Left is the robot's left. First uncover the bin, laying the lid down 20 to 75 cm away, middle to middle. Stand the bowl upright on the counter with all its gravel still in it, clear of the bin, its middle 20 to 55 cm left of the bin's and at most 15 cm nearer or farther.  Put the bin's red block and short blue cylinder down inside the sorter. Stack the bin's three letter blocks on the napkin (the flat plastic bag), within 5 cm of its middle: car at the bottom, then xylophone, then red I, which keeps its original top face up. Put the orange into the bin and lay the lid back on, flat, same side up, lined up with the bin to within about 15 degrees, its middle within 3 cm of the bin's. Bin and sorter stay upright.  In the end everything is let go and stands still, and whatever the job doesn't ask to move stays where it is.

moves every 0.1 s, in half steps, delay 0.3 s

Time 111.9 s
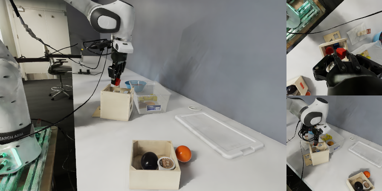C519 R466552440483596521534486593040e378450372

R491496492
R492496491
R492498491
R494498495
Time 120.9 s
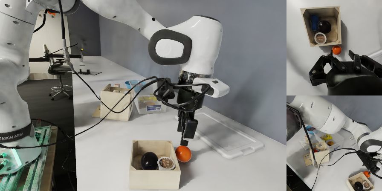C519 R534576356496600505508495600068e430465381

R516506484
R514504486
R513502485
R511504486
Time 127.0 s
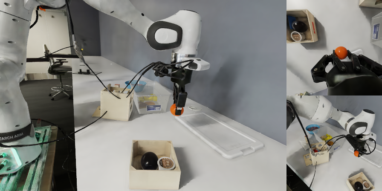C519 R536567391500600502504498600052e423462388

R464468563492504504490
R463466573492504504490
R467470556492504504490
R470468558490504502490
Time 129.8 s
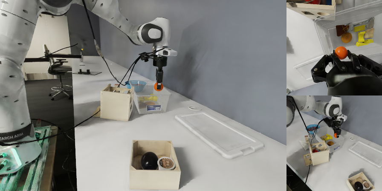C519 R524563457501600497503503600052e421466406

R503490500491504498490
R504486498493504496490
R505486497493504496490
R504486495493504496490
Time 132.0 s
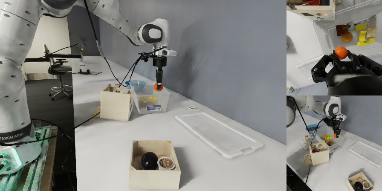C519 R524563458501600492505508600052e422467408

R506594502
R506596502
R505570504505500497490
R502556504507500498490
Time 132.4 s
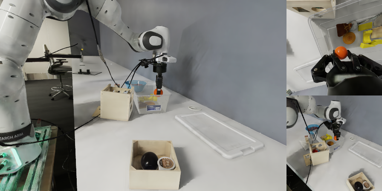C519 R525573458500600490505510599052e424470410

R502544504507500498490
R499534504508502499490
R499530504508502499490
R499524504508502499490
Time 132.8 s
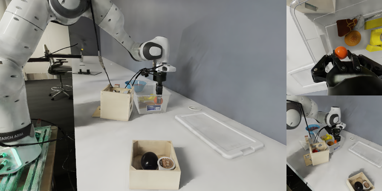C519 R526584457501599489504511599052e427473413

R497518503508500499490
R497512503508500499514
R497508503508500499500
R497506503508500499509
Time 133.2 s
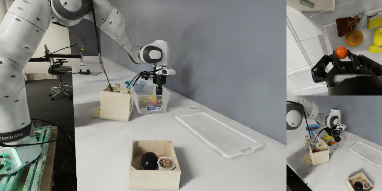C519 R526588457501599489504511599052e428475413

R497506503508500499500
R497504500507500498500
R496502499
R490480500
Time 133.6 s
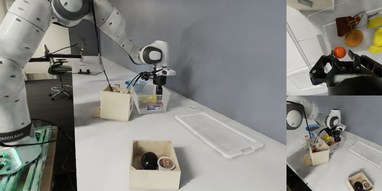C519 R526589458501599490505510599063e428475413

R484458500
R482422500502496501495
R480396496499492502495
R483380486497476500500
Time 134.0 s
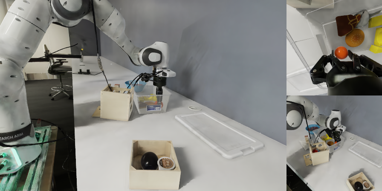C519 R526589457502600492505508600061e428474413

R491372477494464501500
R506386458491454498500
R516404443490450497500
R527432429488448495500
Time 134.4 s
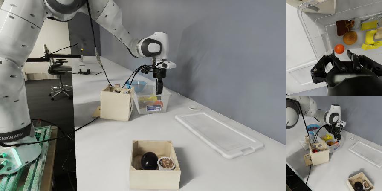C519 R526574458504600495496505600055e424469408

R532452420487448497500
R530474419487448497500
R532484420487446497500
R531494424488446495500
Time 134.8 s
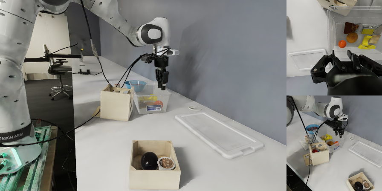C519 R529562451508600495474507596055e420464404

R534498430489446494500
R533502431491446492500
R533504434491446492500
R530506434491446492500
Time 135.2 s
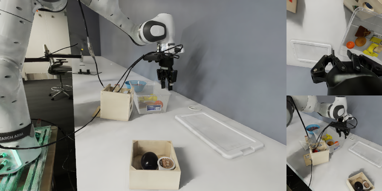C519 R534559440510599494450511586055e420463400

R532508436492446494500
R531510437492446494500
R531512437492446494500
R530514442492446494500
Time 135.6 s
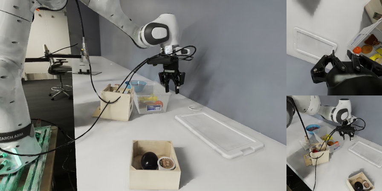C519 R540561430515599495429514569055e421462397

R530516444495446493500
R533518447495446493500
R535520448497446495500
R538524448495448496500
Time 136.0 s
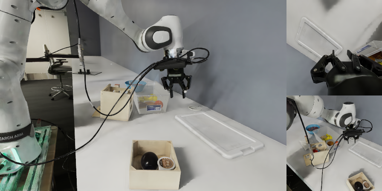C519 R545564420519598496413518546055e422462394

R542530449495448496500
R547538448495448493500
R550544448495446493500
R553554448497446495500
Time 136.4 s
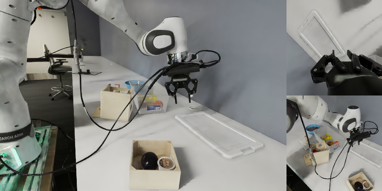C519 R549566411522598500405521521055e424463390

R555558452495448496500
R547544468497462497500
R549544481498468496500
R548542492498472496500
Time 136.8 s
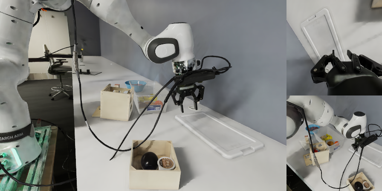C519 R554572401524597504403524494055e428465387

R547544497498474496500
R543542494500478497500
R541536495500482497500
R537530499500486497500
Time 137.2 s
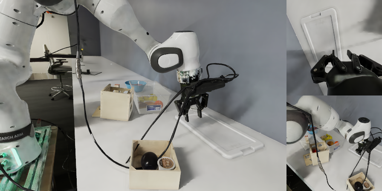C519 R557579396524597507406525477055e433468385

R534524502500490497500
R531522507501492498500
R529522508501492498500
R529522508501492498500
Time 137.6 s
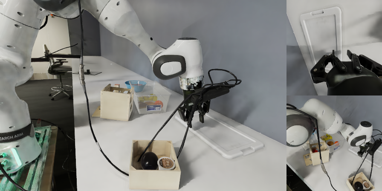C519 R560584394524597508408525469055e437471384

R529522506501492498500
R526518506
R525512505
R523508506
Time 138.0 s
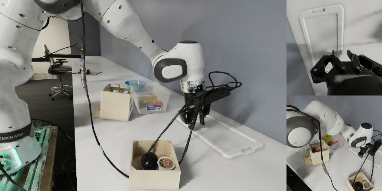C519 R561586394524597509410525465055e438473383

R522504508
R522504508
R518506507
R513506503
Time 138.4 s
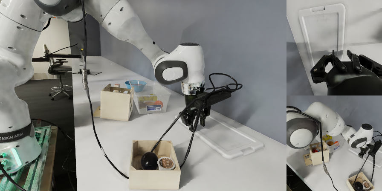C519 R562588394524597509410525464055e440474383

R506504502
R500502500
hold
R496496499
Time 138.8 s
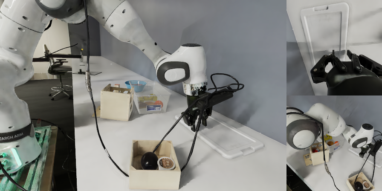C519 R564588395524596510411526464055e441476383

R496496499
R494496501
R494498501
R494498501
R494498501
R494498501
R496498499
R496498499
R496496499
R496496499
R496496499
hold
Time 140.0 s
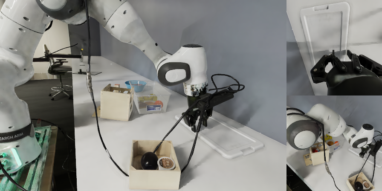C519 R564589395524597510411526464055e442476383

hold
hold
R496502499
hold
hold
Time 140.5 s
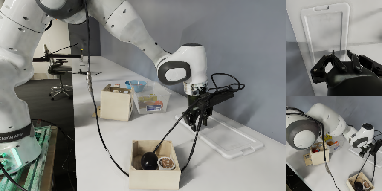C519 R564588395524597510411526464055e441476383

hold
hold
hold
hold
R504506498
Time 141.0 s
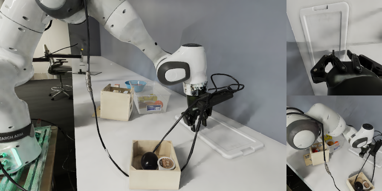C519 R564588395524597510410526464055e441476383

R504512498
R504516498
R508522499
R510520500
R514522501
R516524503
R519524502
R520526504
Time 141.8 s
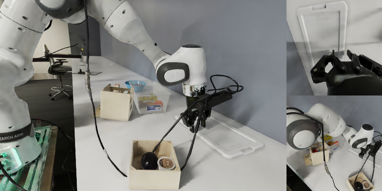C519 R563589395523597510410525464055e441476383

R522526505
R523524503
R525524505
R525522505
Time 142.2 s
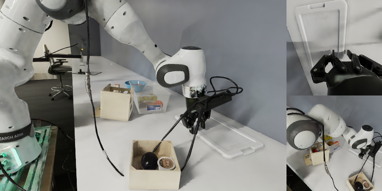C519 R562591395522597510410524464055e442476383

R526522506
R526522506
R526526506
R528528507
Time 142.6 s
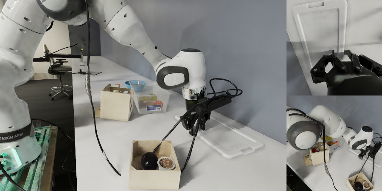C519 R562593395522597510410524464056e442477383

R528530507
R500500500500500500500
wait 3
R500500500500500500491
R500502500500500500491
R500502500500500500487
R500504500500500500493
R502504501500500500489
R502504501500500500494
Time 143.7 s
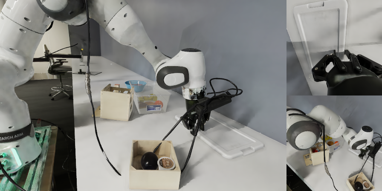C519 R563593395523597510410525464045e442477383

R503504500500500500491
R503504500500500500495
R504504501500500500492
R503506500
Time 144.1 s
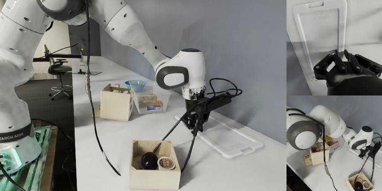C519 R562593395523597510410524464033e442477383

R503508500500500500491
R503508500500500500491
R504508501500500500473
R504508501500500500473
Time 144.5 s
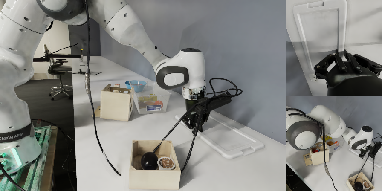C519 R562593395523597510410525464028e442477383

R504508501500500500473
R504508501
R504508501
R504508501
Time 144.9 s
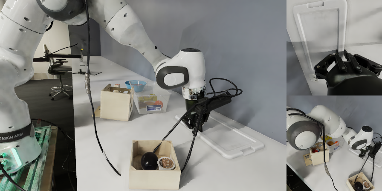C519 R562593395523597510410525464028e442477383

R504508501
R504508501
R504508501
R504508501
R504492501
R504478501
R503444503
R500408503
R494364511500504500490
R486332514
R483360512498506499475
R467362525498506499475
R451370537496508499475
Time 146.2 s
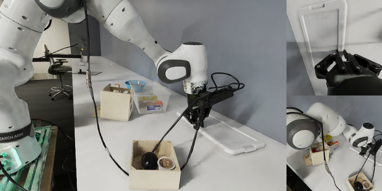C519 R563584396523597510410525464026e440474383

R437392552496510499490
R426410558496510499490
R418428559494510501490
R431450537494508501490
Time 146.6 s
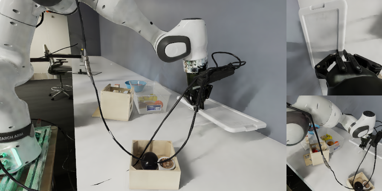C519 R562566401524596512410527465025e432468384

R430464535494508501490
R429474540496508499490
R423478550496510499490
R436476540495508496490
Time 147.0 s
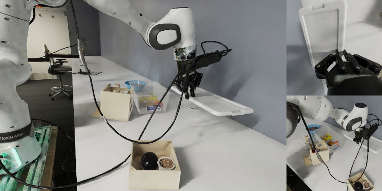C519 R554558411524596511409527467025e424462386

R436474546497508495490
R435472548496510492490
R432474555496510492490
R443474541496508492490
